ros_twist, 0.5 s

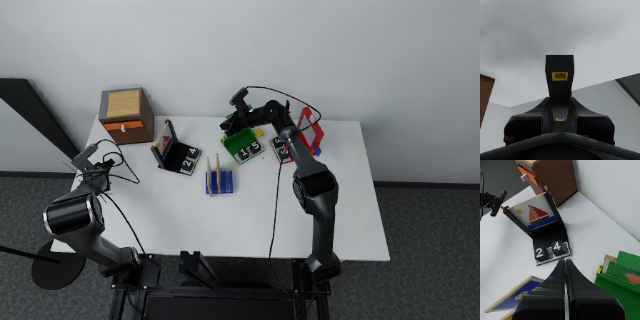R 455 16 214, 19 75 -64, 85 -45 -27, 0. L 319 492 85, 46 52 -72, -78 62 -5, 20. Camera -98 -50 1001, 47 1 -88, 3 -100 1

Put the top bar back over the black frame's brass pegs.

right_twist: {linear: {x: 0.000, y: 0.000, z: 0.000}, angular: {x: 0.00, y: 0.00, z: 0.00}}
right_gripper: {position: 0.000}
left_twist: {linear: {x: 0.090, y: -0.188, z: 0.182}, angular: {x: -0.14, y: -0.35, z: -0.98}}
left_gripper: {position: 0.000}
